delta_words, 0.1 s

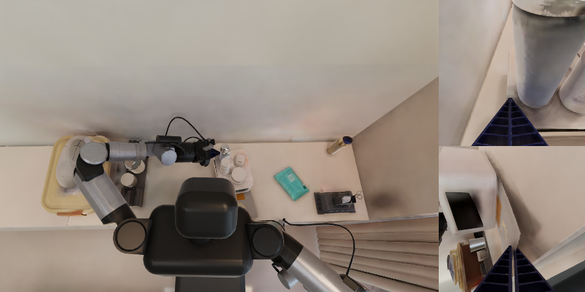R 151 1143 76, -50 40 77, 22 92 -33, 5. L 16 1059 362, 84 52 18, 20 1 -98, 0. Camera 1171, 1 94 35, 100 -1 0

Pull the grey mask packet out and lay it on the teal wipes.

R right 4 up 4 near 14 tipaway 1 tipleft 1 close 5 L left 4 down 7 near 3 tipnear 1 tipleft 1
